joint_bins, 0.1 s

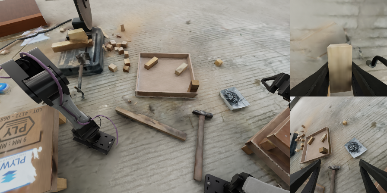R joints -17 73 70 -41 -33 1, 358 -323 302, 74 34 -59, 12 -92 -38, 79. L joints 71 91 47 -33 13 27, 133 574 55, 27 12 -95, 65 -75 9, 37. Camera -118 7 701, 53 20 -82, 36 -93 1

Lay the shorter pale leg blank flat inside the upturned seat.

128 128 128 128 128 128 223 128 123 135 117 128 129 0
